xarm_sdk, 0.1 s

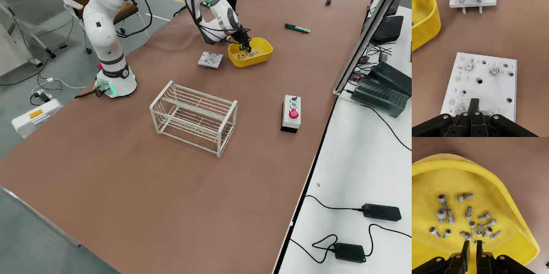R 465 42 56, 43 39 -81, -34 90 25, 14. L 240 179 69, 7 -52 -85, -99 -14 1, 0. Camera 861 -1133 869, -30 51 -81, 87 50 -1
right.set_servo_cartesian([465.1, 41.6, 55.9, 162.7, 31.6, -168.5])
right.set_gripper_position(132)
left.set_servo_cartesian([239.5, 179.0, 68.7, 179.6, -31.9, -81.8])
left.set_gripper_position(0)

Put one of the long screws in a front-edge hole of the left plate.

right.set_servo_cartesian([464.2, 42.5, 40.4, 162.7, 31.5, -168.9])
right.set_gripper_position(136)
left.set_servo_cartesian([241.2, 173.4, 58.8, 179.7, -31.9, -81.8])
